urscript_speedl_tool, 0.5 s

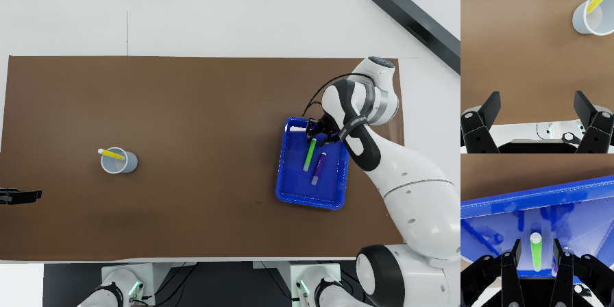R 348 828 131, -17 87 -47, 94 0 -33, 50. L -537 609 -45, 0 100 0, 100 0 -8, 86. Camera 870, 2 99 10, 100 -3 0

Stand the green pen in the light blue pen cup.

speedl(in_tool([0.000, -0.001, -0.001, -0.01, 0.00, -0.01]), a=5) # right
rq_move(254) # right
speedl(in_tool([0.000, 0.000, 0.000, 0.00, 0.00, 0.00]), a=5) # left
rq_move(4) # left
